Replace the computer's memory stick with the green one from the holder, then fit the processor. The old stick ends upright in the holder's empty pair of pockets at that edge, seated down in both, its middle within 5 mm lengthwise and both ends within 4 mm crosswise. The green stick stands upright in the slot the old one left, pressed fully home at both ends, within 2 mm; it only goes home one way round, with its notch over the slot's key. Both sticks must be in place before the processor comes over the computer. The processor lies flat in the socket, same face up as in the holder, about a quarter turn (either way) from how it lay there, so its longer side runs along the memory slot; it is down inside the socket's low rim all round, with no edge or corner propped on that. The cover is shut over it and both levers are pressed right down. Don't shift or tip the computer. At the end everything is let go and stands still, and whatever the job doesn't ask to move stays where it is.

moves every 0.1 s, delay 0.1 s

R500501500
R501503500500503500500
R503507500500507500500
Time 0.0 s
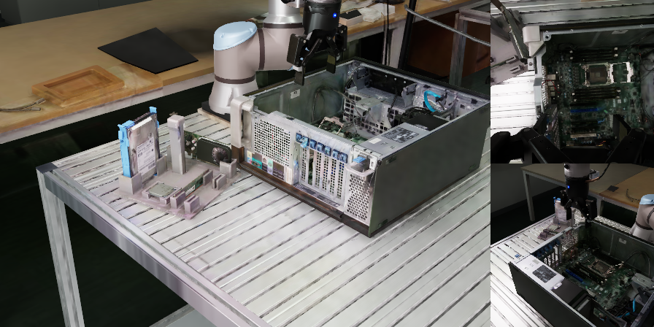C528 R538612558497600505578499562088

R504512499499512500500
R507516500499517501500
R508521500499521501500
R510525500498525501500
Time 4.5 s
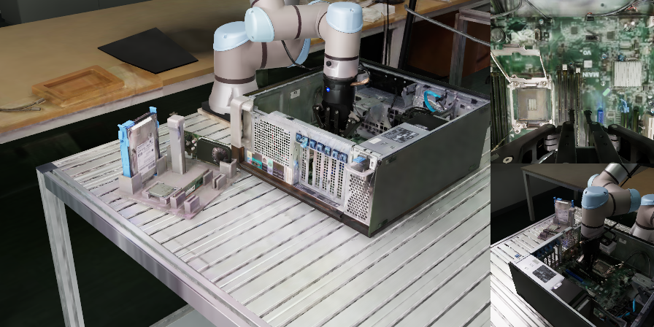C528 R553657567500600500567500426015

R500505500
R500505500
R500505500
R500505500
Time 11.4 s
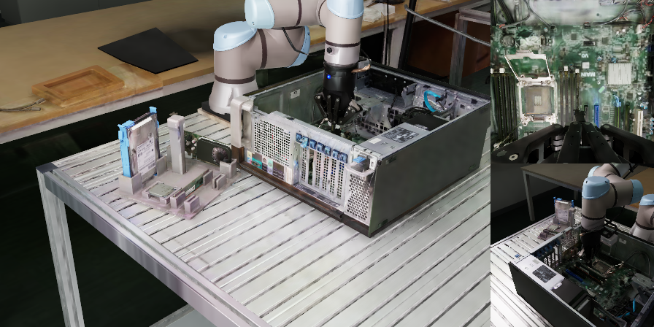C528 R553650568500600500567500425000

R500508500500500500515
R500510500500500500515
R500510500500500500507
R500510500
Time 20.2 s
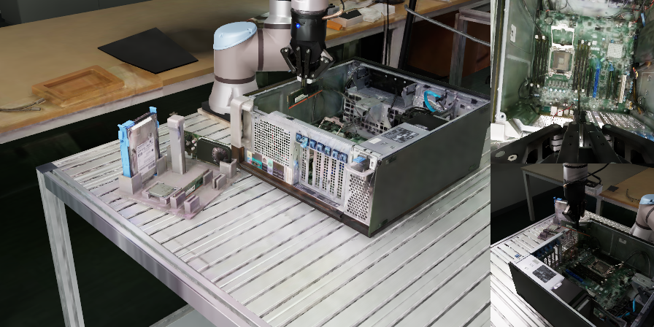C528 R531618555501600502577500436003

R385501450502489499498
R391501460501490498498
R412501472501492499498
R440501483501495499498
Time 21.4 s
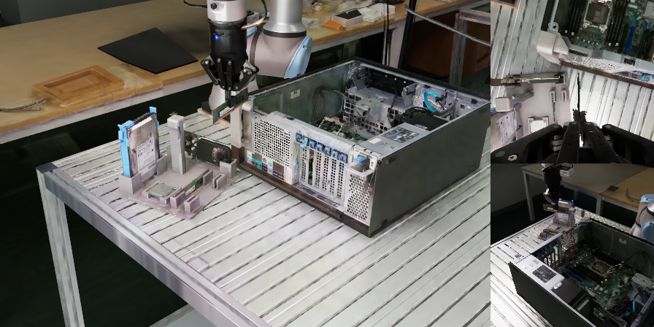C528 R493618540503600505584500446003

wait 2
R497509497
R488532490500499500498
R477563482500498500498
R467594479500497500498
R462613481500496500498
R463615488500496500498
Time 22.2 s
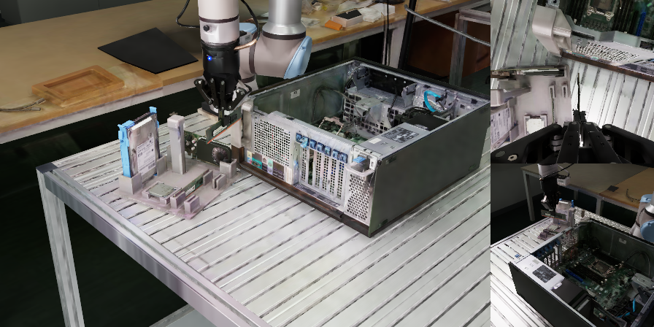C528 R488631536503600505585500447003

R470596495501497500498
R480567500
R488541502
R494522502
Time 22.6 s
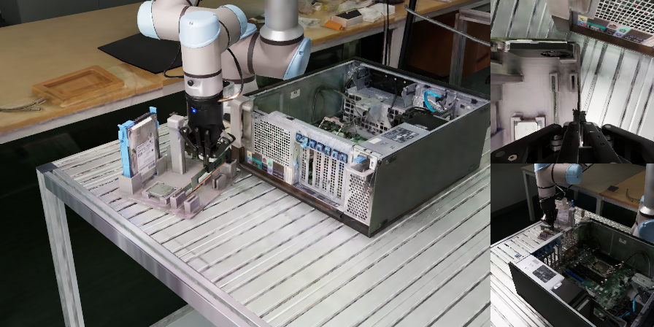C528 R480654533503600505586500449003

R497511501
R498505501
R499502501
hold
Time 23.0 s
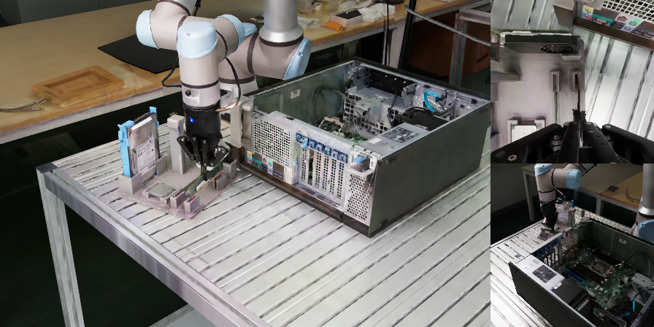C528 R479658534503600506586500449003

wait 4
R500500500
R500501500
R500502501
R500503501
R500504500
R500504500
R500504500
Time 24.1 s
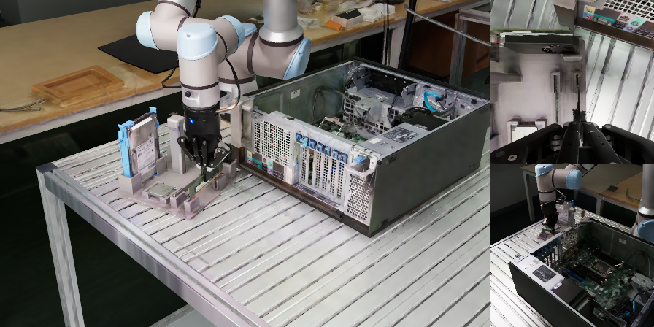C528 R479659534503600506586500449003

R499504499
R499504499
R499504499
R499504499
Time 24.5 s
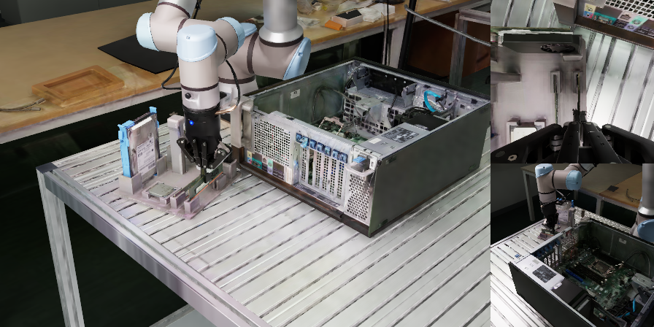C528 R479659534503600506586500449003

R499504499
R500504499499499500498
R500504499
R500504499
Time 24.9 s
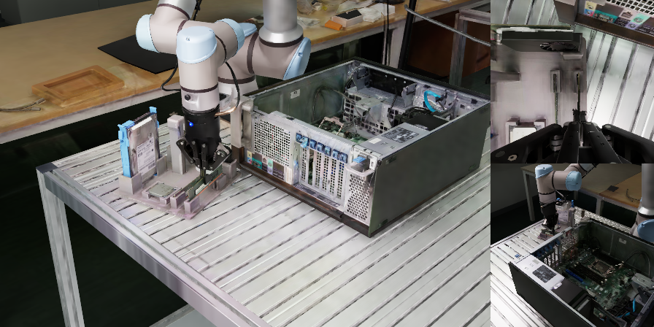C528 R479660534503600506586500450003

R500504499
R500504500499500501498
R500504500498500501498
R500505500
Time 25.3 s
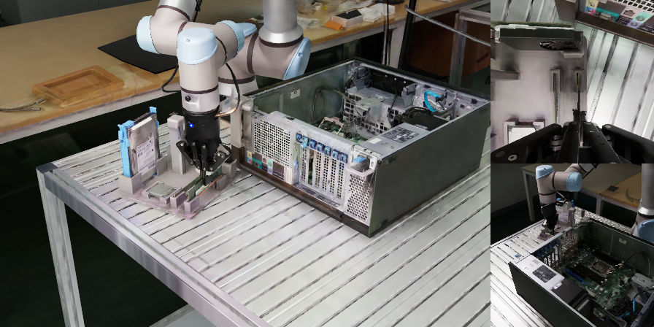C528 R479661534502600505587500450003

R501504500
R501504500498500501498
R501504500
R501504500498500501498
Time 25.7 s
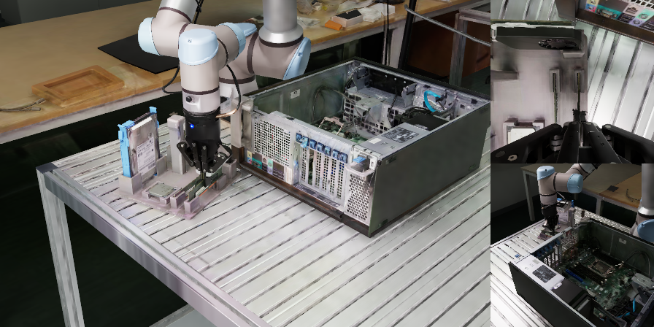C528 R479662534502600503587500450003

R500504500
R500504500
R500504500498500501498
R500504500
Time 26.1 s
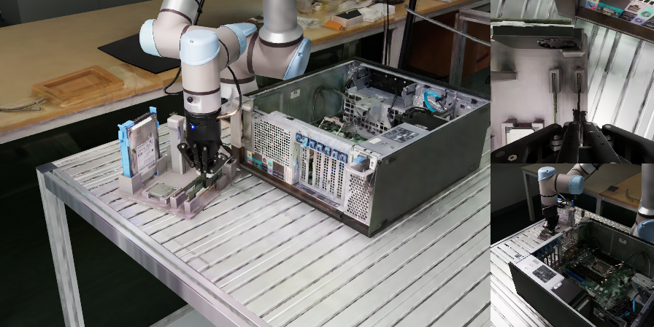C528 R479663534501600502587500450003

R501504500
R501505500
R501504500
R501505500
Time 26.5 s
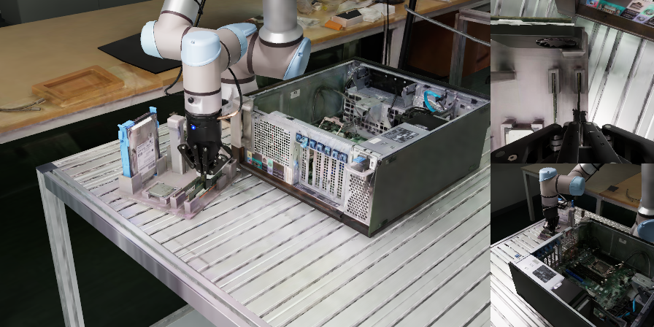C528 R479663534500600501587500450003

R500505500
R500505500
R500505500
R500504500
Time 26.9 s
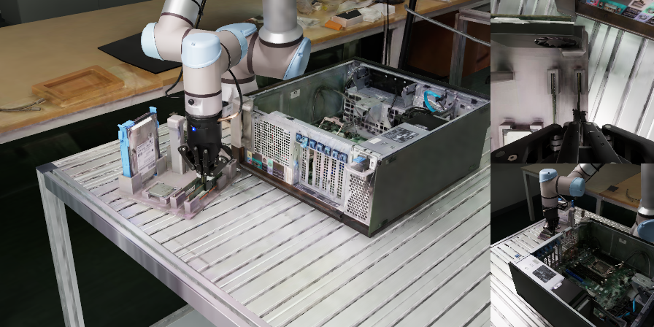C528 R479664534500600501587500450003

R500504500
R500504500
R500505500
R500504500
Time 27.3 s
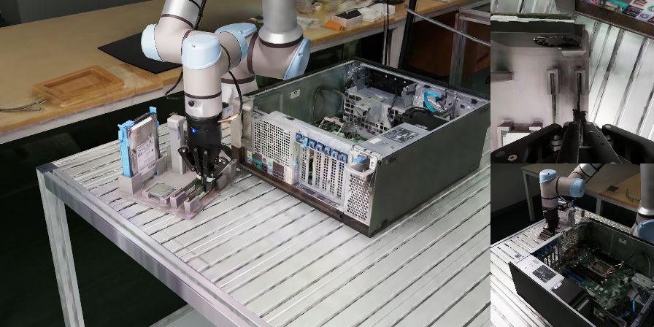C528 R479665534500600501587500450003

R500504500
R500504500
R500504500
R500504500
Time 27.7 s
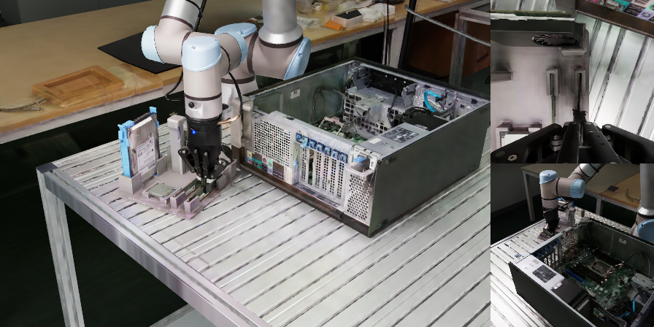C528 R479666534500600501587500450003

R500504500
R500503500
R500502500
hold
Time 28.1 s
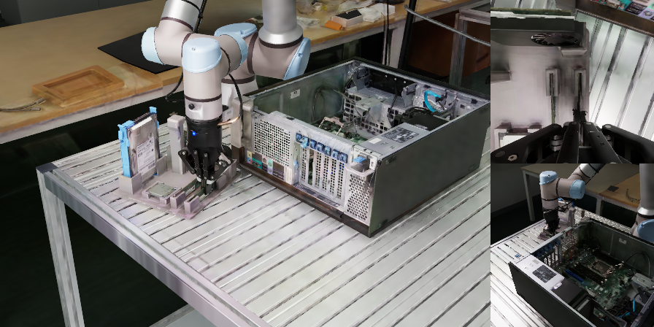C528 R479667534500600501587500450003

hold
hold
R500501500500500500514
R500501500500500500513
R500501500500500500513
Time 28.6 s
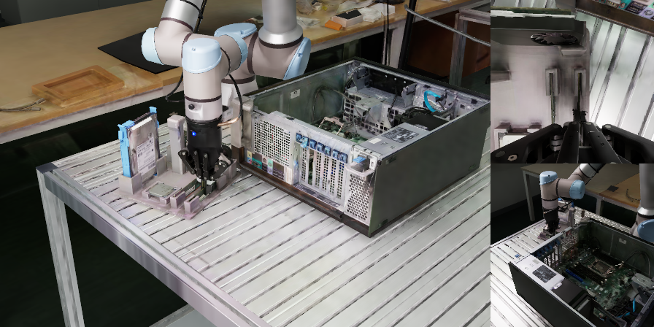C528 R479667534500600500587500450003

R501501500500500500513
R500500500500500500506
hold
hold
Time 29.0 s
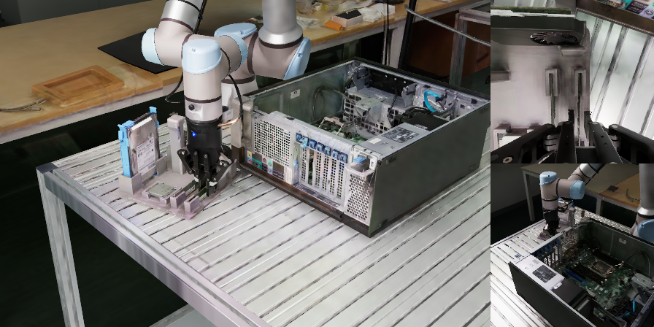C528 R479667534500600501587500450016

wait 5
R500489500
R500477500
R497473501
R493472503
R493480503
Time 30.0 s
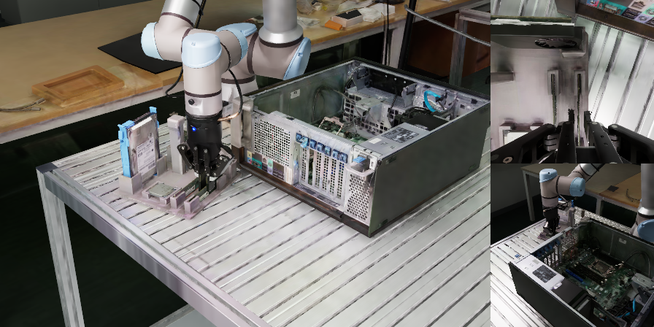C528 R479663534500600501587500450015

R494487502
R496492501
R498496500
R499498500
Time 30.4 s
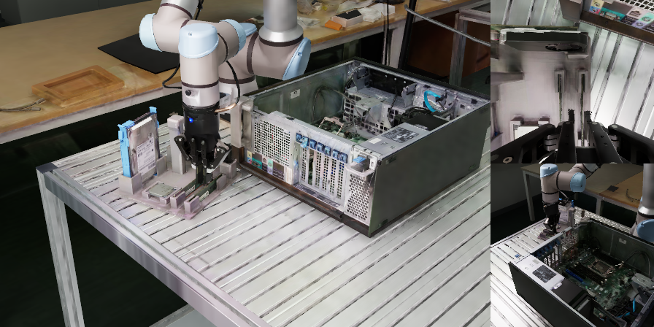C528 R478660535500600501587500450015

hold
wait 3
R493499503
R481497508
R475496512
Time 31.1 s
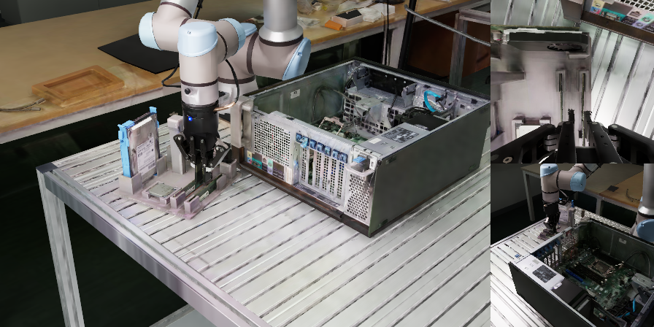C528 R477659535500600500587500450015

R479497511
R485499509
R492500506
R497500504
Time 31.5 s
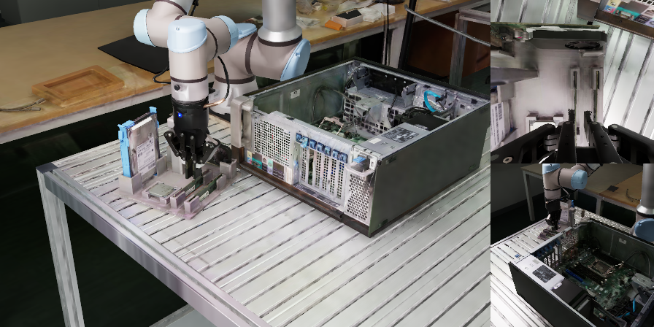C528 R472658537500600500587500450015

R499501502
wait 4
R501503501
R500506500
R500508500
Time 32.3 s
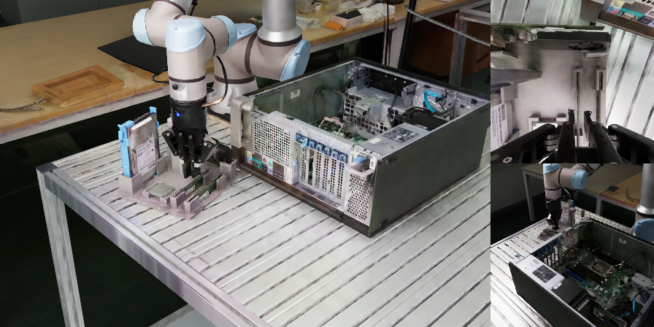C528 R471658538500600500587500450015

R500509500
R500509500
R500509499
R500508499
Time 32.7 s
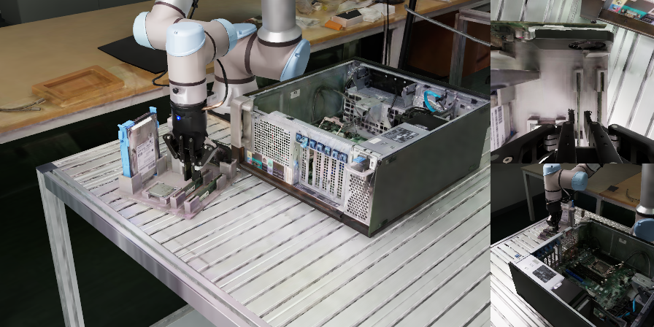C528 R471660538500600501587500450015

R500508499
R500507499
R500506499
R500506500
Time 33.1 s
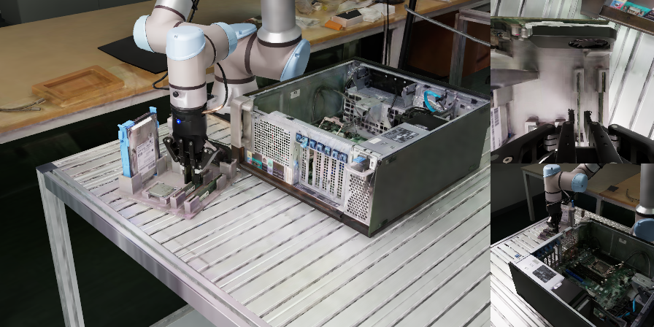C528 R471662538500600501587500450015

R500505500
R500505500
R500505499
R500504499
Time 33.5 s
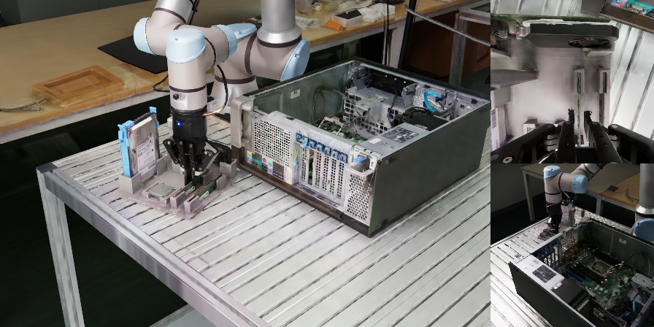C528 R471663538500600501587500450015

R500504499
R500504499
R500504499
R500504499
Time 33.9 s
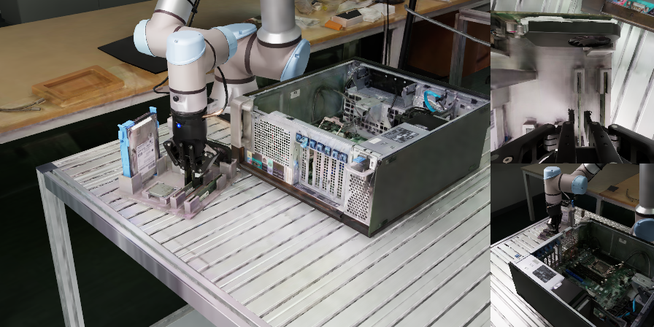C528 R471664538500600501587500450015

R500504500
R500504500
R500503500499500500485
R500502499499500500485
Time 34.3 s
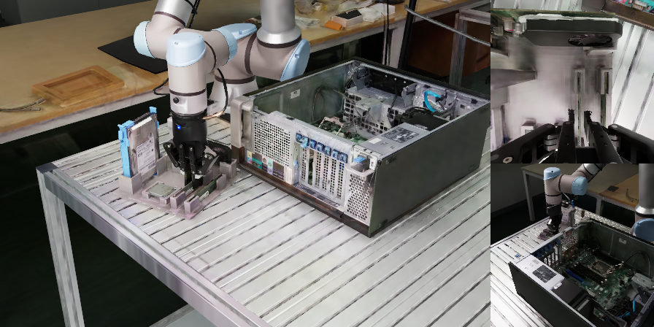C528 R471665538500600501587500450015

R500501499499500500485
hold
R500501499500500500493
hold
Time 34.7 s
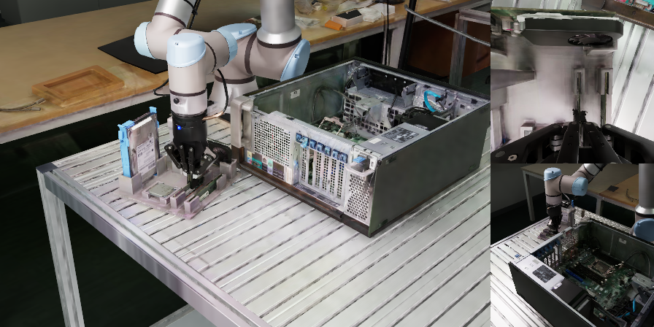C528 R471666538500600500587500450003

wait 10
R500499500
R500497500
R500495500
R500492500
R500489500
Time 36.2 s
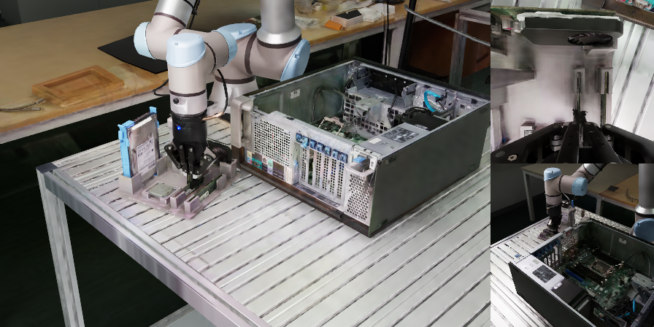C528 R471666538500600500587500450003

R500486499
R500484499
R500482499
R499477499
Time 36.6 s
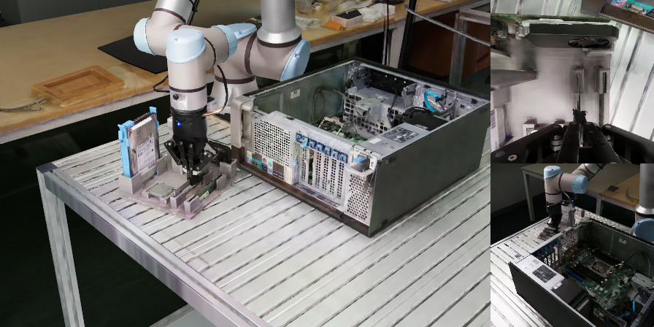C528 R471663538501600500587500450003

R499473499
R500463499
R501454500
R507439502500503501498
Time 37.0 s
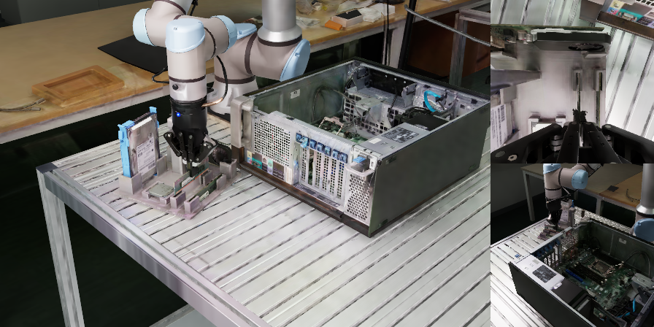C528 R471657538501600500587500450003

R512427504500505501498
R521419508500506501498
R528415511500507501498
R524434509500506500498
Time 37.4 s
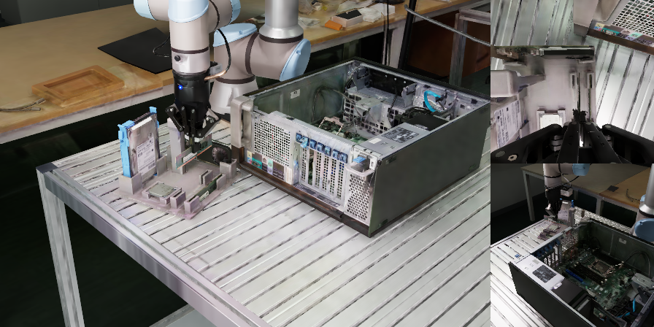C528 R474641539500600500585500447003

R530436512500506500498
R535436514499507500498
R529450511499505500498
R522464508499504500498
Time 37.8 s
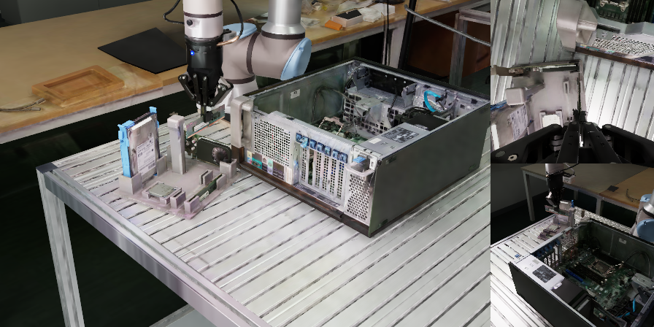C528 R481625541500600500582500443003

R513478505
R507488503
R503493501
R502496501
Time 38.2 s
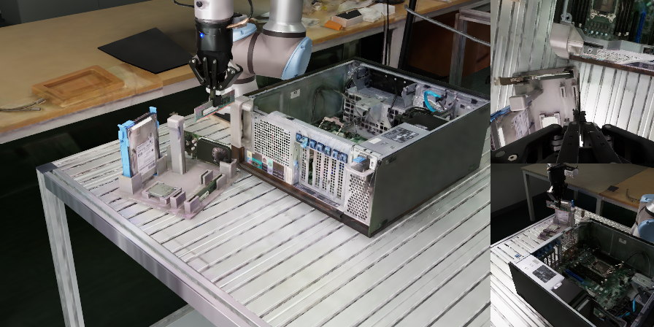C528 R485619543500600500580500441003

R501497500
hold
hold
hold
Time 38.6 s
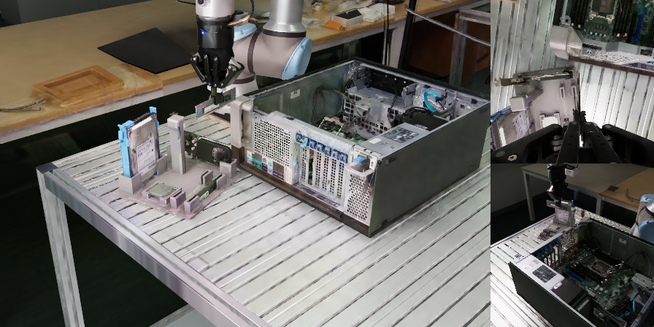C528 R485618543500600500580500440003

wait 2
R506501500
R524501503500502500498
R550501507500504500498
R578501515501506500498
R601501525501508500498
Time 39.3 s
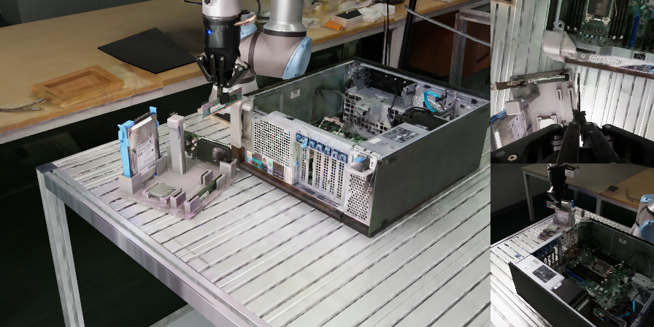C528 R491618543500600500580500439003

R615501537501509500498
R619501547500510500498
R613501553500510500498
R597501553500509500498
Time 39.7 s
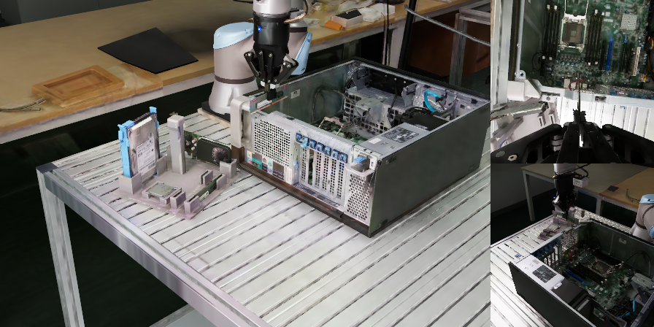C528 R517618550500600500575500434003

R573501544500507500498
R547501531500504500498
R527501519
R513501511
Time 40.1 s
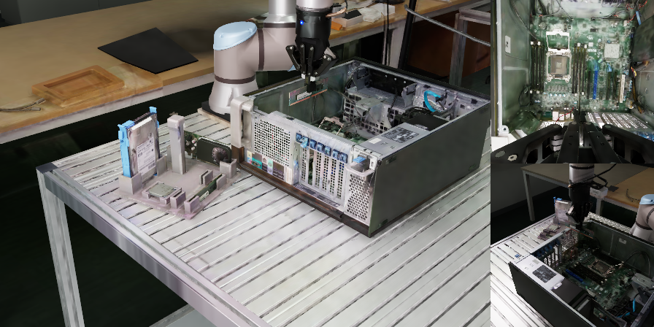C528 R536618560500600500571500429003

R506501506
R502501503
R501501502
hold
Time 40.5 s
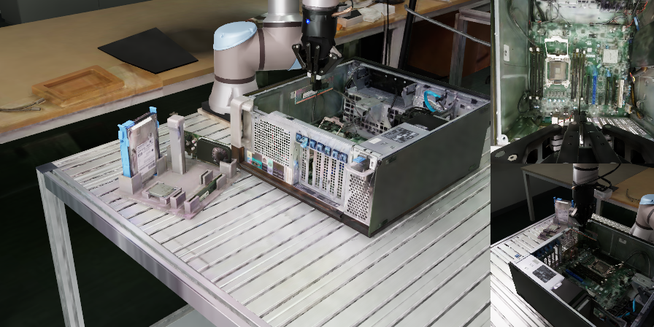C528 R539618562500600500570500429003

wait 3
R502509498
R511531496500501500498
R523562497500503500498
R535590503500504500498
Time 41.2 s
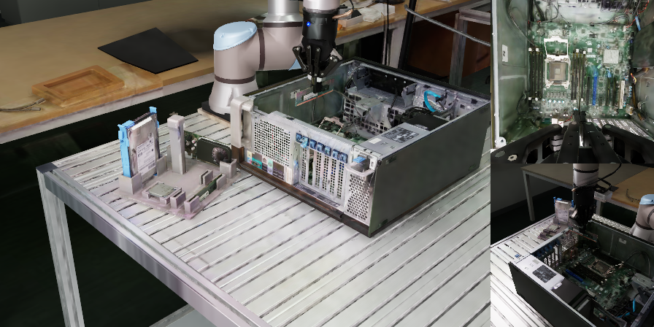C528 R540621562500600500570500429003

R541608512500504500498
R540608521500504500498
R532590523500503500498
R522562519
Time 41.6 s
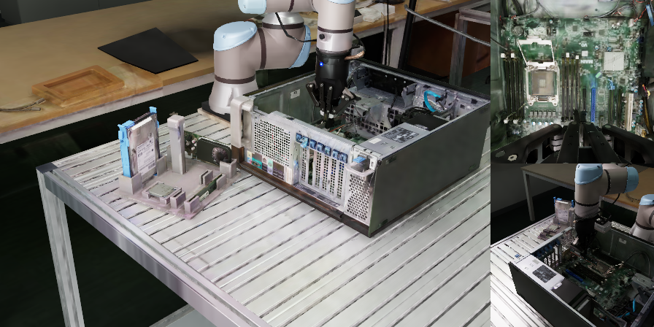C528 R549644564500600500568500427003

R513537513
R507519507
R503509503
R501504501
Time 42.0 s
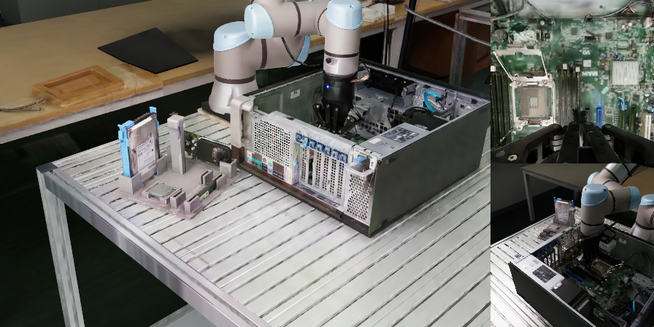C528 R553655567500600500567500426003

hold
hold
hold
hold
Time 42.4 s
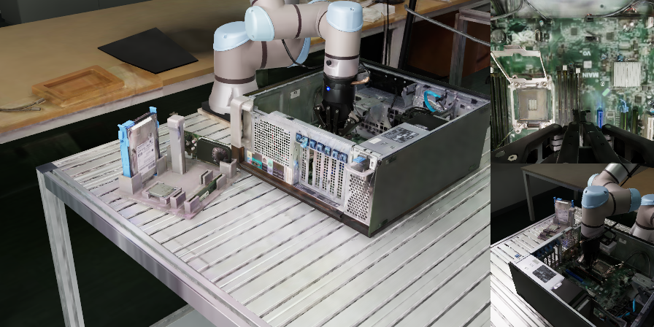C528 R553656568500600500567500426003

hold
R500500500
R500501500
R500502500
R500504500
R500505500
R500506501
R500506500
R500506500
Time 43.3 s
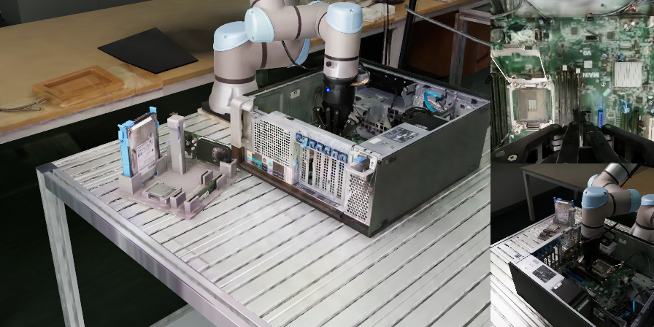C528 R553657568500600500567500426003

R500505500
R500504500
R500504501
R500503501
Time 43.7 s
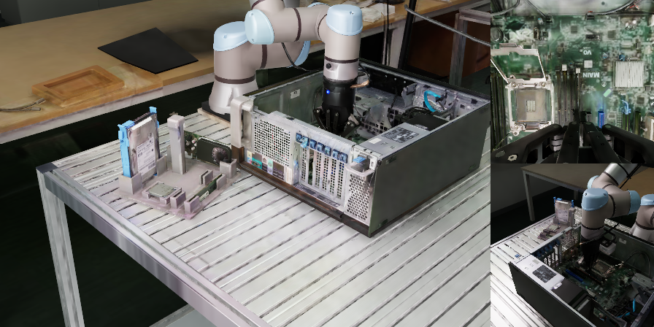C528 R553658567500600500567500426003

R500503501
R500503500
R500503500
R500502500
